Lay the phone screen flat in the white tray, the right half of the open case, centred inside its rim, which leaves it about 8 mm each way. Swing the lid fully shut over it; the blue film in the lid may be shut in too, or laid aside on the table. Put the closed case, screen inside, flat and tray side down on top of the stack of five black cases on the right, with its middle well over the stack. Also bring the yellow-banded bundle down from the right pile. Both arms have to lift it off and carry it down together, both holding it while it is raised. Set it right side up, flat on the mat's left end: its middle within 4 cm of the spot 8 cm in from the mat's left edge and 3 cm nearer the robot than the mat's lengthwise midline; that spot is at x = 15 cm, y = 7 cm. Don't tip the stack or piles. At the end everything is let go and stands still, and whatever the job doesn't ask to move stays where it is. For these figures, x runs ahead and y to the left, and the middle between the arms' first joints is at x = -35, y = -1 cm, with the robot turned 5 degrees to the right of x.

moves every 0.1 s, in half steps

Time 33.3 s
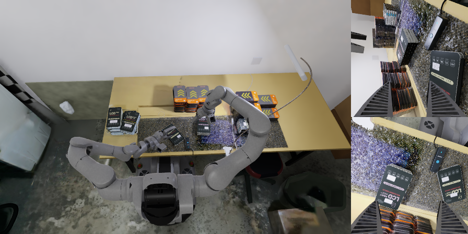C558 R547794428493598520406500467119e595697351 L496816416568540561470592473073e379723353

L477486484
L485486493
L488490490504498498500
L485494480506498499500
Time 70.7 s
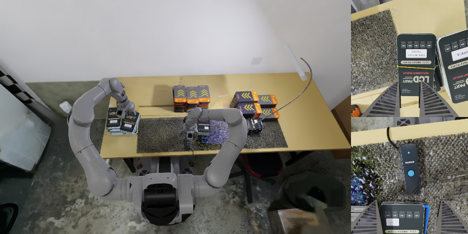C558 R527840420501599513400500506120e581708365 L421796437504599515403500522039e404670360

R504504508
R503504505
R503504505
R502504507
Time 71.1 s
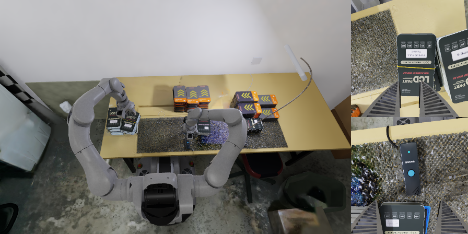C558 R527841420501599513400500506120e580708365 L421796437504599515403500522039e404670360

R502504507
R503504505
R502504507
R502504507
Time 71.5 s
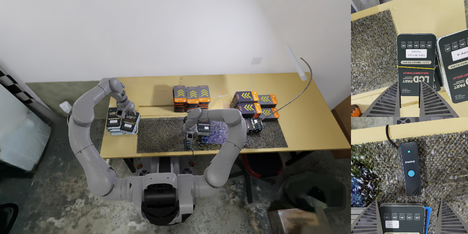C558 R527842420501599513400500506120e580709366 L421796437504599515403500522039e404670360

R502504507
R502504507
R502504507
R501502508
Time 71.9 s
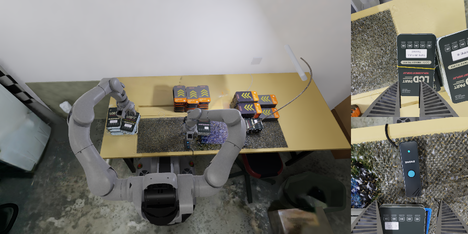C558 R527843420501599513400500506120e580709366 L421796437504599515403500522039e404670360

R499500507
R496500507500502500500
R495500506
R494498508
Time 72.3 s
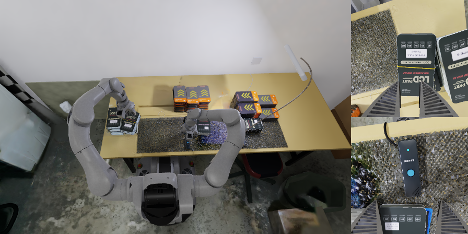C558 R527843421501599513400500507120e579710366 L421796437504599515403500522039e404670360

R492498506
R492498506502502501500
R492498506
R491498505500502500500
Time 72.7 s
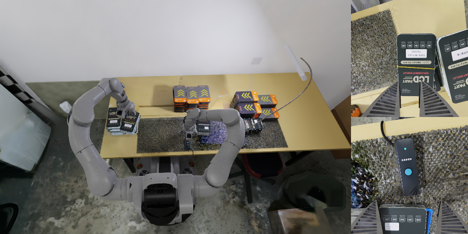C558 R526843421501599513400500508120e578710367 L421796437504599515403500522039e404670360

R491498505
R492496506503502500500
R494496508
R493496505500502500500
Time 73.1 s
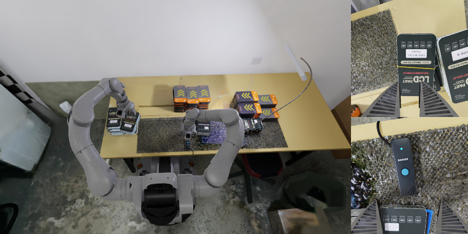C558 R525843422502599514400500510120e578710367 L421796437504599515403500522039e404670360

R492496506
R493496505500502500500
R493498505
R494498508502502501500
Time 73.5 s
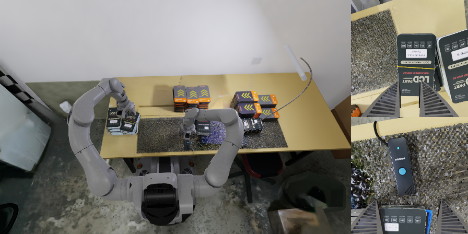C558 R524843422502599513401500511120e577711368 L421796437504599515403500522039e404670360

R494496508502504501500
R492496506
R492498506
R492498506500504500500
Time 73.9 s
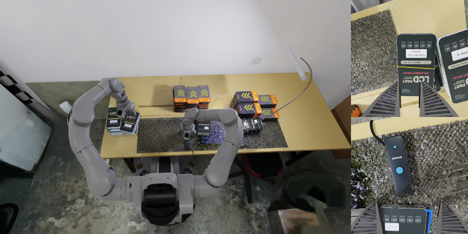C558 R523843423502599513401500513120e576711368 L421796437504599515403500522039e404670360

R492496506
R494496508
R494496508502502501500
R494496508
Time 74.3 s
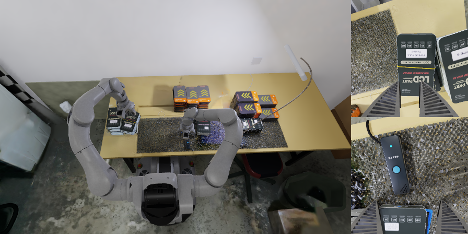C558 R523843423502599513401500514120e576711368 L421796437504599515403500522039e404670360

R492496506500504500500
R492498506
R492498509503504500500
R492496509
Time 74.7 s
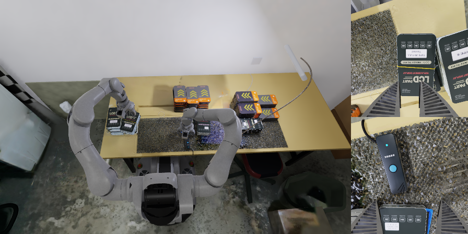C558 R522843424503599514401500517120e575712369 L421796437504599515403500522039e404670360

R492496506
R493496505500502500500
R495498506
R494498508500504500500
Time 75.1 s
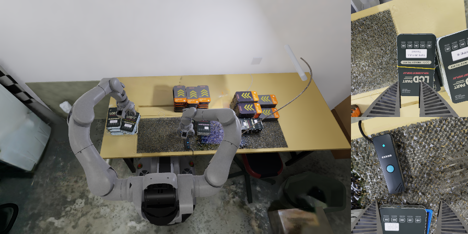C558 R521843424503599513402500518120e574712369 L421796437504599515403500522039e404670360

R492496509
R492496509
R494496508502504501500
R492496506
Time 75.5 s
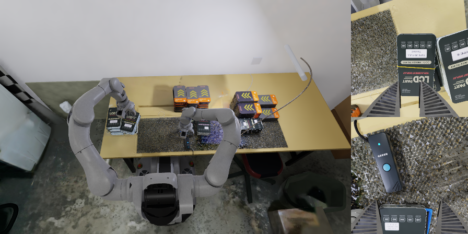C558 R520843425503599513402500520120e573713369 L421796437504599515403500522039e404670360

R492496506
R493498505500502500500
R494498508
R494498508500504500500
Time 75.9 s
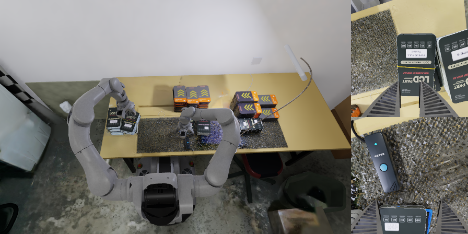C558 R519843425503599513402500522120e572713370 L421796437504599515403500522039e404670360

R492496506
R492496506
R494496508502504501500
R492496509
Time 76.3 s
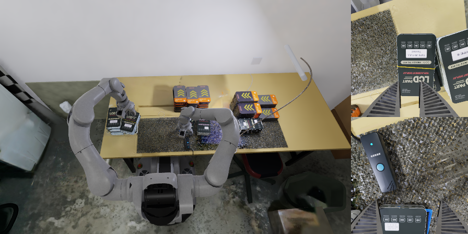C558 R518843426503599513403500524120e572714370 L421796437504599515403500522039e404670360

R494496508
R495498506500502500500
R495498506
R496496505
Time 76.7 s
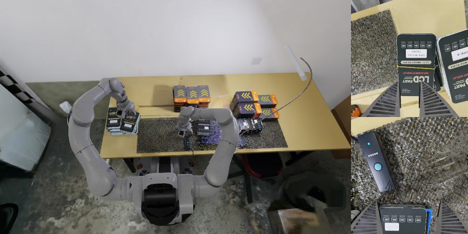C558 R518844426504599513403500525120e571714370 L421796437504599515403500522039e404670360

R496496505
R496496505
R497498503
hold
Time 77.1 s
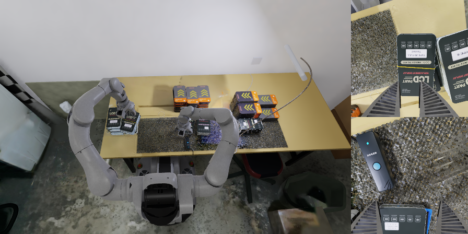C558 R517843426503599513403500525120e571714370 L421796437504599515403500522039e404670360

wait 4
R507498511
R512496520
R515496523
R513498521
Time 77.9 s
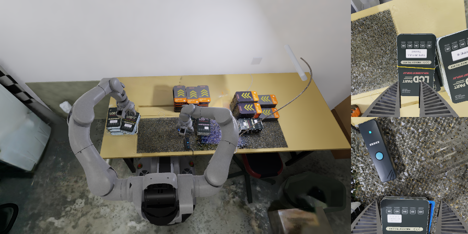C558 R520842431504599513403500526120e570714371 L421796437504599515403500522039e404670360

R510500513
R506500515
R505500519
R505500522
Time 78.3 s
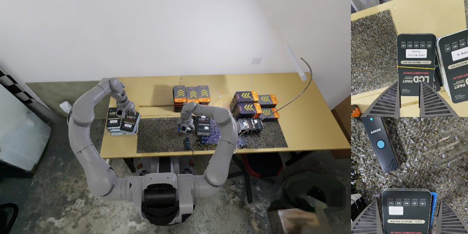C558 R522842435504599513403500526120e569715371 L421796437504599515403500522039e404670360

R503502518
R502502517
R501502514
R501502511
